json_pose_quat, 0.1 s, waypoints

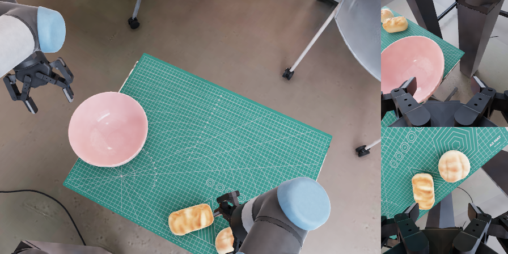R 298 -90 155, -24 24 -94, -71 -71 0, 76. L 371 403 161, -40 -53 -75, -67 73 -15, 85. Camera 224 -47 951, 30 16 -94, 47 -88 0
{"right": {"position": [0.298, -0.090, 0.155], "rotation": [0.066, -0.910, 0.377, 0.160], "gripper": 0.076}, "left": {"position": [0.371, 0.403, 0.161], "rotation": [0.297, 0.315, -0.880, 0.194], "gripper": 0.085}}

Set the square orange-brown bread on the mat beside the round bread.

{"done": true}
